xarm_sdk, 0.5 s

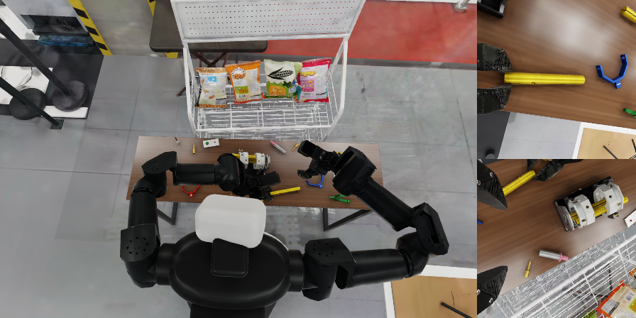R 426 -263 188, 33 31 -89, 89 -41 18, 80. L 322 -147 33, 11 -48 -87, -97 -24 2, 17. Camera 4 -26 1327, 35 2 -94, 5 -100 -1
right.set_servo_cartesian([426.0, -263.5, 187.9, 168.3, -24.4, 70.3])
right.set_gripper_position(680)
left.set_servo_cartesian([321.8, -147.2, 32.5, 178.9, -29.7, -75.4])
left.set_gripper_position(144)

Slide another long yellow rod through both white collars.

right.set_gripper_position(681)
left.set_servo_cartesian([304.2, -97.1, 91.2, 187.1, -28.7, -81.3])
left.set_gripper_position(0)
